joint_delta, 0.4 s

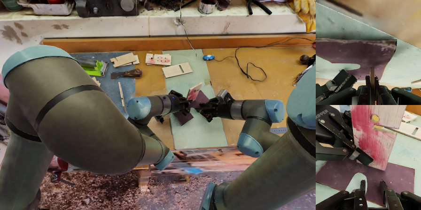R joints 58 -72 145 -172 -46 101, 479 -227 15, 46 54 -71, 77 -64 0, 28. L joints 39 -47 118 -216 -98 6, 507 -173 33, 40 -71 -58, 87 49 0, 7. Camera 100 4 742, 48 -5 -87, -6 -100 2

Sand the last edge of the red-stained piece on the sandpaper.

R500500500500500500501 L492527434539506496493
